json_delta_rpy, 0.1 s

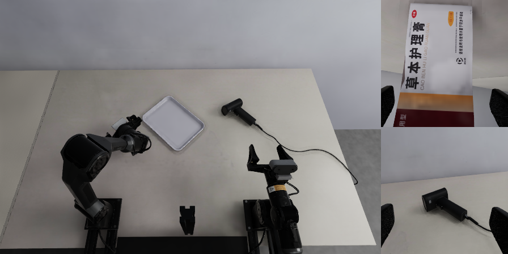R 193 -295 210, 99 8 -13, 6 -98 -17, 100. L 341 280 92, 58 57 -58, -71 70 -1, 99. Camera -116 -29 956, 47 0 -88, 0 -100 0

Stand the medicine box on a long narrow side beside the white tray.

{"left": {"rotation": {"roll": -0.3, "pitch": 0.2, "yaw": 0.4}, "grip": 1.00}}
